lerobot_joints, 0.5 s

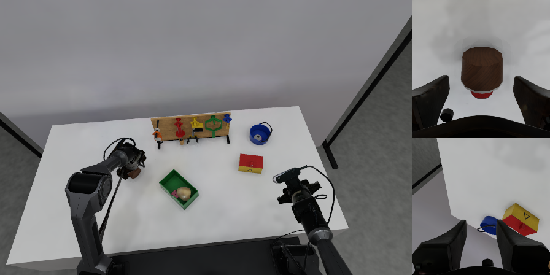R joints -9 55 -22 -28 28 -3, 223 -364 215, 59 -27 -76, -16 89 -44, 39. L joints -13 124 -76 31 41 -84, 428 284 76, 23 25 -94, -76 65 -1, 79. Camera -89 -33 1042, 56 -3 -83, -8 -100 -2
{"right_j1.pos": -9.2, "right_j2.pos": 55.0, "right_j3.pos": -21.7, "right_j4.pos": -27.6, "right_j5.pos": 28.2, "right_j6.pos": -2.7, "right_grip.pos": 39, "left_j1.pos": -13.2, "left_j2.pos": 124.1, "left_j3.pos": -75.8, "left_j4.pos": 31.1, "left_j5.pos": 40.6, "left_j6.pos": -84.5, "left_grip.pos": 80}

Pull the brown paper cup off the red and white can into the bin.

{"right_j1.pos": -9.2, "right_j2.pos": 55.0, "right_j3.pos": -21.7, "right_j4.pos": -27.6, "right_j5.pos": 28.2, "right_j6.pos": -2.7, "right_grip.pos": 40, "left_j1.pos": -13.5, "left_j2.pos": 124.3, "left_j3.pos": -75.8, "left_j4.pos": 31.3, "left_j5.pos": 40.8, "left_j6.pos": -84.9, "left_grip.pos": 80}
